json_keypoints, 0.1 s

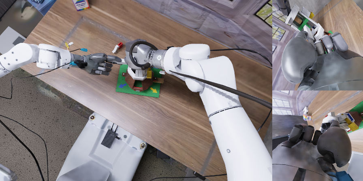R 578 -9 335, 62 18 -77, 29 -96 1, 39, tips -39 -142 238, -37 -190 240, -13 -152 139, 9 -147 136, 26 -157 126. L 544 68 243, 35 -93 5, 3 -4 -100, 24, tips -35 142 237, -34 174 237, -12 143 142, 9 141 144, 23 151 131. Camera 318 -134 956, 20 11 -97, 48 -88 0
{"right": {"points": [503.7, -30.4, 427.5, 569.1, 18.9, 334.9, 586.2, -37.5, 335.7], "thumb": [-39.2, -142.3, 238.0], "index": [-36.9, -190.5, 239.7], "middle": [-13.5, -151.8, 139.2], "ring": [8.7, -147.2, 136.1], "little": [26.3, -157.0, 125.7]}, "left": {"points": [501.2, 180.2, 237.1, 544.3, 67.2, 221.4, 543.0, 69.1, 265.1], "thumb": [-34.8, 142.1, 236.9], "index": [-34.4, 174.2, 236.6], "middle": [-11.8, 143.5, 142.3], "ring": [9.2, 141.4, 143.8], "little": [23.3, 151.0, 131.4]}}

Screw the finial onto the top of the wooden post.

{"right": {"points": [503.4, -27.9, 427.5, 571.2, 13.7, 335.1, 583.6, -27.3, 335.7], "thumb": [-37.1, -146.5, 237.0], "index": [-35.5, -186.5, 238.9]}, "left": {"points": [501.0, 180.0, 237.2, 543.8, 67.5, 233.2, 543.1, 68.4, 253.2], "index": [-34.3, 174.0, 236.5], "middle": [-11.9, 143.5, 142.3]}}
